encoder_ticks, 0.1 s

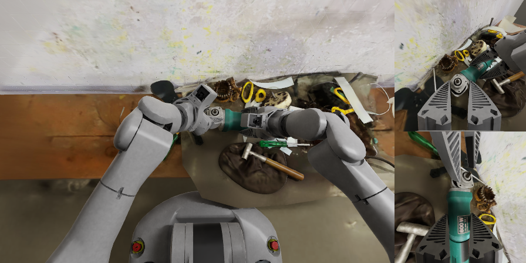R joints -17 -29 -58 -62 -13 -21 53, 571 -142 50, 40 26 -88, 92 -10 39, 66. L joints 19 7 37 -60 -3 57 -39, 573 -26 113, 41 -46 -79, -74 -67 2, 56. Base. Camera 273 42 758, 35 -2 -94, -1 -100 2
1857,1715,1383,1345,1902,1803,2654,66,2264,2133,2465,1370,2015,2696,1601,56,0,0,2048

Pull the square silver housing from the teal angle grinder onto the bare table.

1857,1715,1383,1345,1902,1803,2654,52,2261,2125,2466,1392,2015,2681,1605,58,0,0,2048
